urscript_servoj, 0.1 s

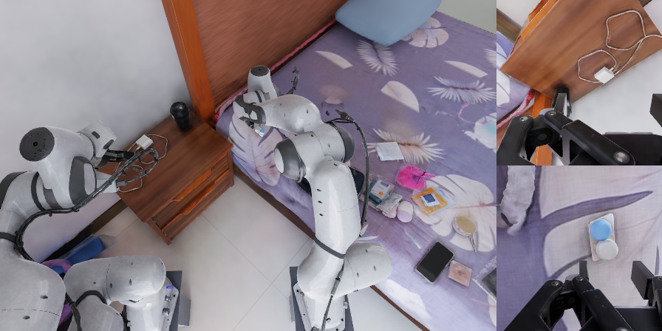R joints 13 47 3 -80 -3 131 -21, 727 -110 67, 8 1 -100, -59 81 -4, 52. L joints 3 -62 7 -161 3 126 6, 349 355 380, 46 0 -89, 2 100 1, 89. Camera -141 -49 1135, 51 -1 -86, -3 -100 -1
servoj([0.2261, 0.8158, 0.0493, -1.3987, -0.0543, 2.2949, -0.3615]) # right
rq_move(106) # right
servoj([0.0580, -1.0795, 0.1146, -2.8053, 0.0477, 2.2015, 0.1127]) # left
rq_move(0) # left

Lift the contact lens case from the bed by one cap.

servoj([0.2164, 0.7778, 0.0519, -1.4906, -0.0528, 2.3587, -0.3750]) # right
